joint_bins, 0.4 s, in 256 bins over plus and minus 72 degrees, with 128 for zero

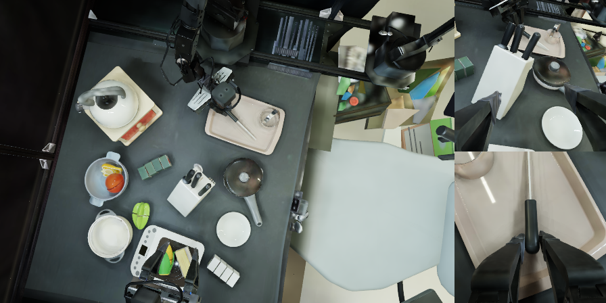R joints -23 -2 67 73 44 -144, -54 -233 27, -57 36 -74, 54 84 -1, 13. L joints 1 -36 68 29 -12 -41, -19 146 200, -10 -93 -36, -97 1 25, 62. Camera -84 -18 895, 1 -11 -99, -98 -19 2

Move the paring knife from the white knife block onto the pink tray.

128 128 128 129 128 127 131 128 128 128 128 128 128 253
